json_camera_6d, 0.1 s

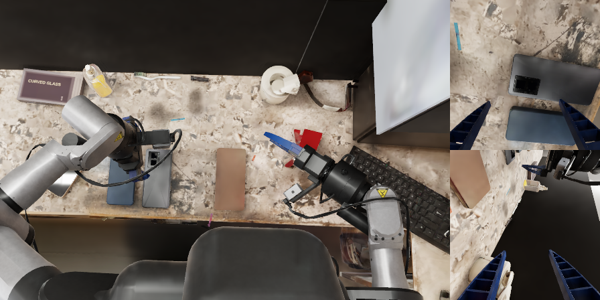R 117 -30 1045, -79 -51 35, -30 -18 -94, 63. L -217 16 1136, 18 24 95, 18 94 -27, 101. Camera 1164, 0 -19 -98
{"right": {"position": [0.117, -0.030, 1.045], "rotation": [-0.536, 0.844, 0.013, -0.299, -0.175, -0.938], "gripper": 0.063}, "left": {"position": [-0.217, 0.016, 1.136], "rotation": [0.968, -0.220, -0.123, 0.180, 0.944, -0.275], "gripper": 0.101}}

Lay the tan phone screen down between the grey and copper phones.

{"right": {"position": [0.117, -0.030, 1.045], "rotation": [-0.535, 0.845, 0.013, -0.299, -0.175, -0.938], "gripper": 0.064}, "left": {"position": [-0.308, 0.020, 1.128], "rotation": [0.842, -0.539, 0.016, 0.525, 0.813, -0.252], "gripper": 0.102}}
